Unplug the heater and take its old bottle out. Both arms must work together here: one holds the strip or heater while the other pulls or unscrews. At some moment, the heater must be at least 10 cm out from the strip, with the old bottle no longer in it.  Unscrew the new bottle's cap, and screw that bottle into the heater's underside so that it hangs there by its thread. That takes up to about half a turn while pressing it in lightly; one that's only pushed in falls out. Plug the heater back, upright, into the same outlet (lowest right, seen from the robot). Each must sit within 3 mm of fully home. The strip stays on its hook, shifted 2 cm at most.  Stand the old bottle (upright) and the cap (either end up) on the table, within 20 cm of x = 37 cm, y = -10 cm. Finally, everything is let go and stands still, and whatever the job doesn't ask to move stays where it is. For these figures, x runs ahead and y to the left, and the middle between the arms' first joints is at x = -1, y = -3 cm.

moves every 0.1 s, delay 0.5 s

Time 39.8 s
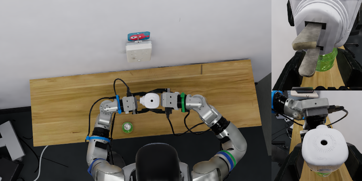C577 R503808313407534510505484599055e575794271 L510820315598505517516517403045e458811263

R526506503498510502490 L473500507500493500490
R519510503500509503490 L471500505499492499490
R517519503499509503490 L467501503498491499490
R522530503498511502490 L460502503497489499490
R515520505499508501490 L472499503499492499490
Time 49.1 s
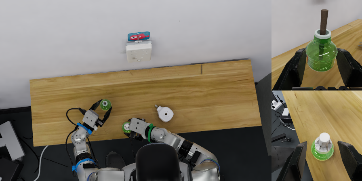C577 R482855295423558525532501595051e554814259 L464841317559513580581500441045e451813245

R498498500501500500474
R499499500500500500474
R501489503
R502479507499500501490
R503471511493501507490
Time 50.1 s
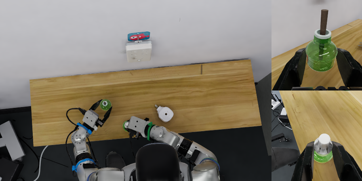C577 R482853297423558526532501595027e554813261 L464841317559513580581500441045e451813245

R510469517481504515490
R511470518481504515490
R511469519481504515490 L509504499499499500490
R512469519481504515490 L518508498497499501490
R513469520480504515490 L531512496496499503490
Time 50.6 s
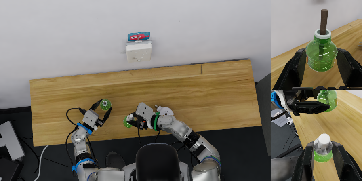C577 R485841302414548516534530589027e556811264 L464841317559513580581500441045e451813245

R513469520480504515490 L538515496495500504490
R509477515487503511490 L529510497497500503490
R509479513489503510490 L528512498497500503490
R510478514489503510490 L532516497496500503490
R510477516488503510490 L535518496496500503490
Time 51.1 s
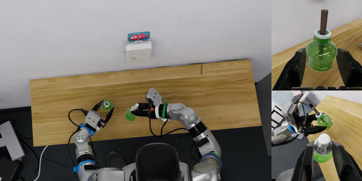C577 R489829309406533510529559575027e557808269 L467843316557515581582499442045e452813243

R511476517487503511490 L534520495495500504490
R511475516487503512490 L532521495495500504490
R511476516488503511490 L530521495495500504490
R507483511492502508490 L520514497497501502490
R507483511493502507490 L517510499498501502490
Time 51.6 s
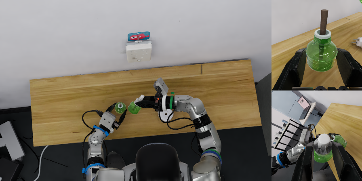C577 R493821315403522508522577560027e557805274 L479849315555522581583498444045e458815240

R507482511493502508490 L515510499
R507480512493502508490 L515510499498501501490
R507483511494502507490 L515510498498501501490
R507485509495502507490 L513507499
R505487507497502506490 L511505499
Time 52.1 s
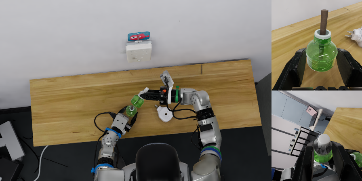C577 R496815320401512508515588546027e557800279 L489856314552530580584499446045e463817240

R503489505499501504490 L511504500
R502489504500501503490 L511505500
R501490504 L512506500
R501490504 L511506498
R501491504 L509505498
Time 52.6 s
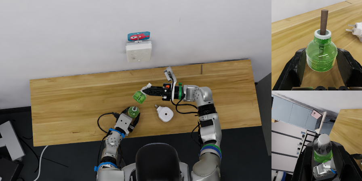C577 R499811323401506509509592537027e557798281 L491861313550533580585499447045e465817242

R501493503 L508504497
R501496502 L508504496
R501498501 L508504496
L508504496
L507504496
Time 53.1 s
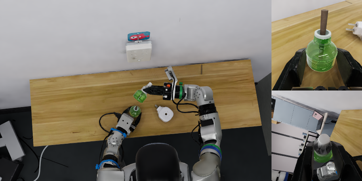C577 R499810324401505510508593536027e557797281 L493862314550532581585500447045e466817245

L506503497
L504503497
L503503497
L502502498
L501502498
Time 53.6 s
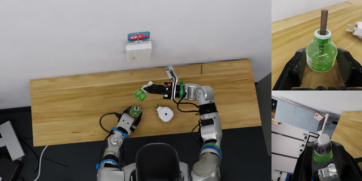C577 R499809324401503510507593536027e557797282 L493862314550531581585500448045e467817245

L501502498
L501502499
L500502499499500500518
L500502499499500501518
L500501499500500500515
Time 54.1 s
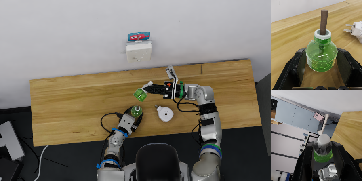C577 R499809324401503510507593536027e557797282 L494862314551531580585500447045e467817245

L499491506504499499500
L499492505504499499500
L499495504
L499497503
L497488499500500500519
L495479495500500500519
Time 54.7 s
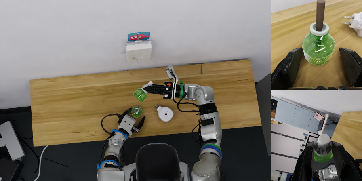C577 R499809324401503510507593536027e557797282 L495865312551535578584499445061e467817245

L493462493501500500510
L492453493
L492447493505502495500
L492445494510503490500
L492449495513504486500
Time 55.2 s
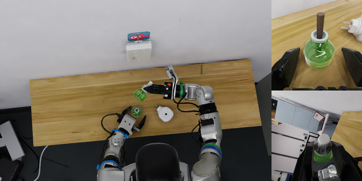C577 R499809324401503510507593536027e557797282 L495862312551533579584500446073e466817243

L490451496515504484500
L491453498516505483500
L490455498516504483500
L491459499516504484500
L491461500516504484500
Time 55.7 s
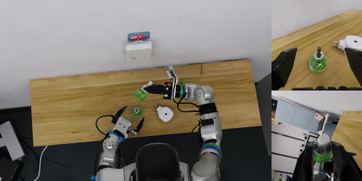C577 R499809324401503510507593536027e557797282 L492843309555525580582498443079e462815231

L494468503516504484500
L497474505516504483500
L497486504510502489500
L496496501504500495500
L496500499
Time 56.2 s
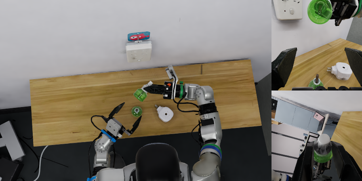C577 R499809324401503510507593536027e557797282 L489823308564491577576492436079e461814230

L497500500
L497500500
L497500500
L498500500
hold
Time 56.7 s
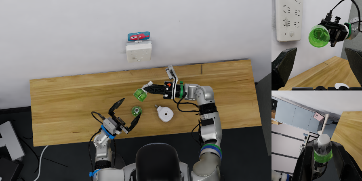C577 R499809324401503510507593536027e557797282 L489815310564469570572491431079e462816235

hold
hold
L507496507500501501487
L514491515500502501487
L520489520501503502492
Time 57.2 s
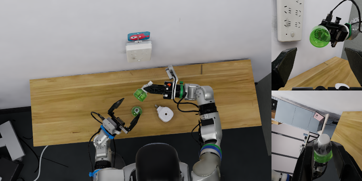C577 R499809324401503510507593536027e557797282 L489815310563468571572490431079e462816235

L521489520501503502500
L519493516
L516496513
L512497510
L510498507
L507499504499501500460
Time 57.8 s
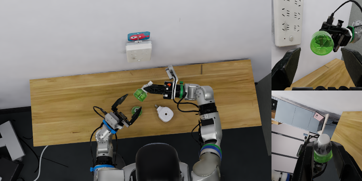C577 R499809324401503510507593536027e557797282 L492812315565467569571492430066e463817239

L505500502500501500460
L504499501500501500460
L503499501500500501460
L503499501500500501460
L503499501500500500460
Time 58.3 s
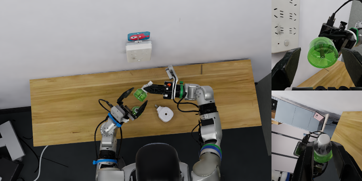C577 R499809324401503510507593536027e557797282 L497810319566468568570492429059e464817244

L502499500485508484490
R499500499 L501499500469516468490
R499499499 L502499500457522455490
R499499499 L502499499455523453490
L502499499455523452490
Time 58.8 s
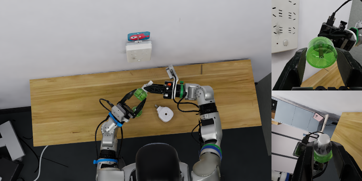C577 R499809325401503511507593537027e557797282 L497810320566469568570492429044e464817244

R500498500 L502498498455524452490
R500498501 L502498498455524452490
L502498498455524452490
R500499501 L498498495471516468490
R501498501 L495499492487508484490
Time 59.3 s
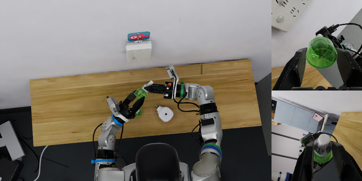C577 R500809325401504511508593536027e557797282 L498810320565469569534430437044e463817245

R503497503 L490502487498503495490
R506497508 L485506483e499501489
R515499513 L481508479e497500486
R523503517502502498490 L479509479
R530514515505505491490 L480508482
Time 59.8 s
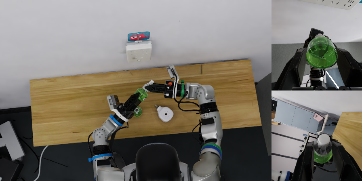C577 R500808325401503511507593536027e557796283 L497811320566470569470405488044e463816248

R530521511508507484490 L484504486
R529524506512508482490 L489502491
R527522506514507481490 L491502494
R528523506514508481490 L493500497
R528523506515508481490 L495500498
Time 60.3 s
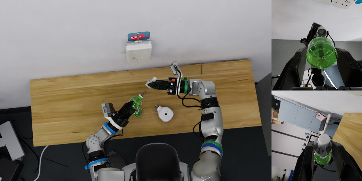C577 R504807328400502509506593537027e558792285 L491814312567470568467406490044e461816243

R529527505514508481490 L496500499
R530527505515509480490 L496499499
R530527505515509480490 L496499500
R530527505515509480490 L496499500
R530528506516508480490 L497499500e505501500
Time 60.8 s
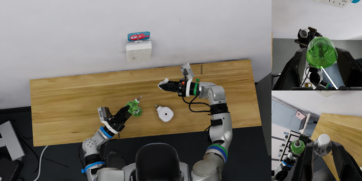C577 R516818329405525520532582547027e565794280 L488815309567469568467406490044e459816241

R530529505516508480490 L498499500e505502500
R529530504515508480490
R528530504515508480490
R527531504515508479490
R526532503515508479490
